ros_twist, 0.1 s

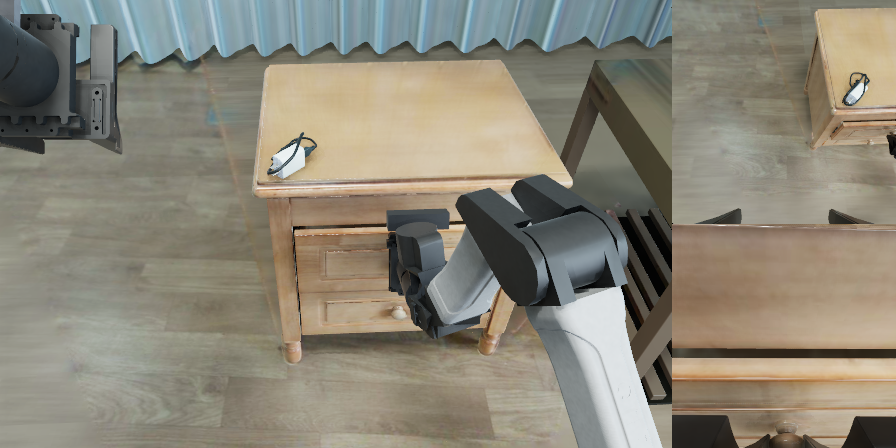R 522 -130 226, 90 -1 -43, -1 -100 2, 25. L 339 253 627, 71 -2 -71, -3 -100 0, 74. Camera -99 13 928, 73 -2 -69, -3 -100 0

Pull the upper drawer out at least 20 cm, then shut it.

right_twist: {linear: {x: 0.040, y: 0.001, z: -0.002}, angular: {x: 0.00, y: 0.00, z: 0.00}}
right_gripper: {position: 0.000}
left_twist: {linear: {x: 0.000, y: 0.000, z: 0.000}, angular: {x: 0.00, y: 0.00, z: 0.00}}
left_gripper: {position: 0.074}
